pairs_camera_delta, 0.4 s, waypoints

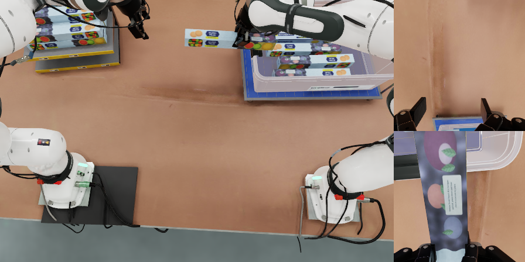R 140 -332 1013, -27 32 91, -2 94 -34, 37. L -176 -362 976, 26 27 93, 2 -96 28, 80. Camera 1142, 0 -33 -94

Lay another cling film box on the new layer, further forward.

R: position x=-64 y=+6 z=+7 rotation rx=+0.2 ry=+1.1 rz=+0.3 grip=-37 | L: position x=+67 y=+7 z=-2 rotation rx=-2.6 ry=-0.3 rz=+0.7
